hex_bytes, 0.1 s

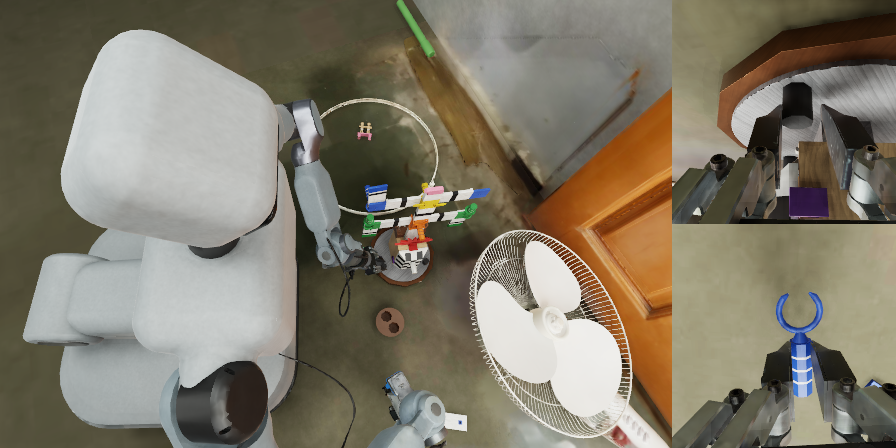R 186 1223 -65, 0 100 1, 87 0 49, 13. L 163 1249 359, 58 81 7, -15 2 99, 25. Camera 1290, 0 93 38, 100 0 0

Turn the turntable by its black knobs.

800800800800800800FFF8158527F78257FE82BC26
